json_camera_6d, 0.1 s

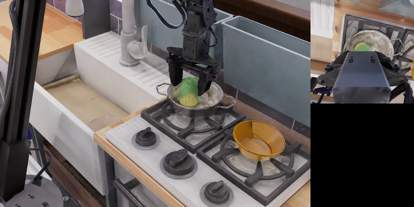R 61 -37 678, -1 82 57, 80 34 -48, 48. Camera 432, 0 -81 -58
{"arm": {"position": [0.061, -0.037, 0.678], "rotation": [0.594, -0.458, 0.662, 0.805, 0.343, -0.485], "gripper": 0.048}}

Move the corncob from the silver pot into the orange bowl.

{"arm": {"position": [0.066, -0.032, 0.680], "rotation": [0.608, -0.457, 0.649, 0.794, 0.350, -0.497], "gripper": 0.049}}
